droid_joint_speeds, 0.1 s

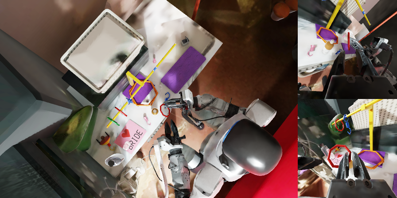R joints 9 -2 18 -10 15 1 27, 261 1 140, 74 67 -2, 63 -71 -30, 7. L joints 19 58 -33 -41 -68 -7 4, 200 56 152, 73 -64 -24, -35 -65 67, 24. Camera 246 141 1170, 8 -11 -99, -78 -63 0

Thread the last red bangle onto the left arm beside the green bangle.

[-0.01, 0.00, -0.01, -0.01, 0.01, 0.02, 0.00, 1.00, 0.01, 0.02, 0.00, -0.02, 0.00, -0.01, 0.01, 0.71]
